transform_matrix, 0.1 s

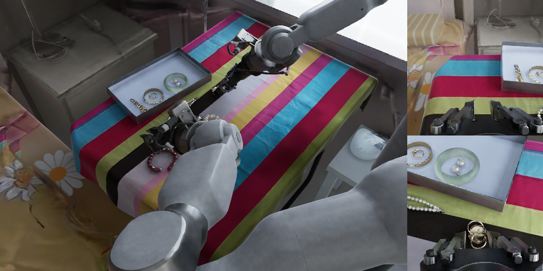R 603 -114 12, 55 15 -82, 26 -97 -1, 31. L 587 203 93, 82 -1 -57, -1 -100 0, 21. Camera 79 547 841, 41 -46 -79, -75 -66 0
right matrix: 0.791 0.259 0.554 0.603 0.209 -0.966 0.154 -0.114 0.575 -0.006 -0.818 0.012; gripper: 0.031
left matrix: 0.572 -0.007 0.820 0.587 -0.003 -1.000 -0.006 0.203 0.820 0.001 -0.572 0.093; gripper: 0.021

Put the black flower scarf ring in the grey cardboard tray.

right matrix: 0.791 0.260 0.554 0.603 0.208 -0.966 0.156 -0.114 0.575 -0.008 -0.818 0.012; gripper: 0.023
left matrix: 0.572 -0.007 0.820 0.587 -0.002 -1.000 -0.007 0.203 0.820 0.002 -0.572 0.093
